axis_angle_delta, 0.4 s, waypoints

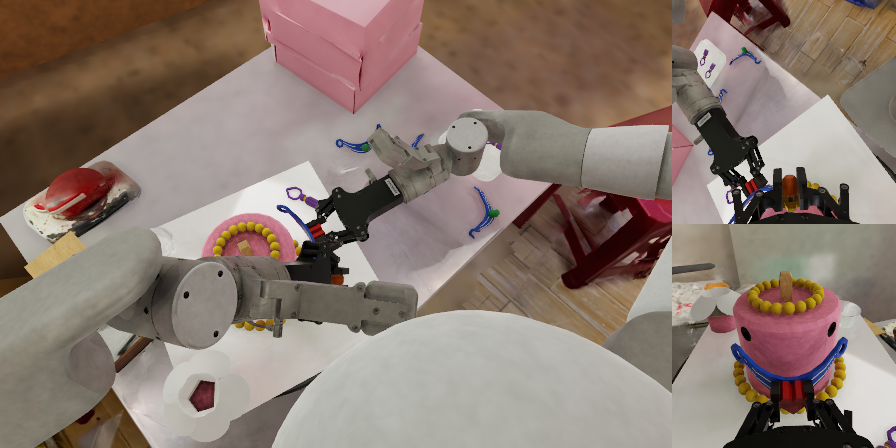R 363 -69 268, -1 99 -17, 100 1 -1, 22. L 254 -42 373, 5 -58 -82, -78 49 -39, 13. Camera 108 37 897, 37 -19 -91, -47 -89 0

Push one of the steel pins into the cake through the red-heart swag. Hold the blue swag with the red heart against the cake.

right position: 0.1 0.0 0.1; rotation: 0.14 -0.94 0.33 0.3; gripper: 0.9
left position: -0.3 -2.8 -5.9; rotation: -0.17 -0.09 -0.98 9.2; gripper: 0.0
